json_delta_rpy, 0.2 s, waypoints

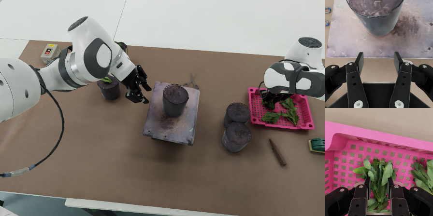R 607 -405 18, 0 -1 -100, 15 -99 1, 27. L 493 114 171, -2 -49 -87, -100 5 0, 56. Camera -10 5 864, 54 6 -84, 9 -100 -1

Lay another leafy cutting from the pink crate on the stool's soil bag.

{"right": {"position": {"x": 0.2, "y": -0.1, "z": 10.3}, "rotation": {"roll": 0.1, "pitch": 0.0, "yaw": 0.0}}, "left": {"position": {"x": 0.1, "y": 0.1, "z": 0.3}, "grip": 0.64}}
